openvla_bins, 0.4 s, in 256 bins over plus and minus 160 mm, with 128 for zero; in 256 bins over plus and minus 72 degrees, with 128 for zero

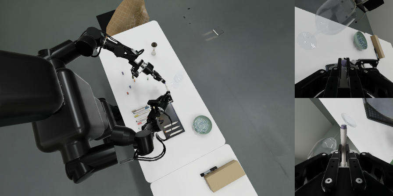R 148 -36 959, 43 -71 56, -76 4 64, 11. L 108 -116 920, 77 54 34, 5 47 -88, 12. Camera 1012, 0 -27 -96

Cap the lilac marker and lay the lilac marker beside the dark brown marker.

128 128 128 128 128 128 11 131 133 127 128 128 128 0
